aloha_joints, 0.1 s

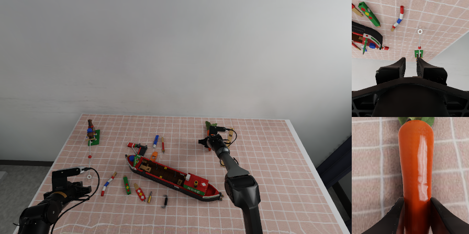R joints 12 143 -119 -18 36 27, 615 -214 17, 57 -5 -82, -8 -100 1, 24. L joints 15 51 -41 -6 41 6, 254 344 216, 68 12 -72, -18 98 0, 20. Camera -43 -37 890, 70 2 -71, 3 -100 0
[0.264, 0.886, -0.716, -0.099, 0.711, 0.098, 0.20, 0.207, 2.501, -2.077, -0.306, 0.634, 0.472, 0.24]

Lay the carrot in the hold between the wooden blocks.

[0.264, 0.886, -0.716, -0.099, 0.711, 0.098, 0.21, 0.208, 2.476, -2.091, -0.292, 0.672, 0.456, 0.00]
